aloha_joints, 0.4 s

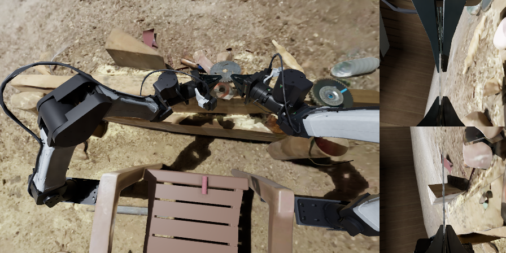R joints 36 110 50 47 -7 89, 409 -111 129, 71 66 -24, -18 -16 -97, 2. L joints -45 140 80 63 18 76, 407 -55 121, 45 -89 5, -18 -14 -97, 2. Camera 60 1 564, 34 6 -94, 8 -100 -4
[-0.788, 2.448, 1.397, 1.106, 0.312, 1.325, 0.02, 0.623, 1.927, 0.865, 0.823, -0.128, 1.551, 0.02]

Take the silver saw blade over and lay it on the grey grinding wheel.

[-0.788, 2.437, 1.380, 1.101, 0.311, 1.329, 0.58, 0.624, 1.926, 0.867, 0.812, -0.128, 1.541, 0.00]
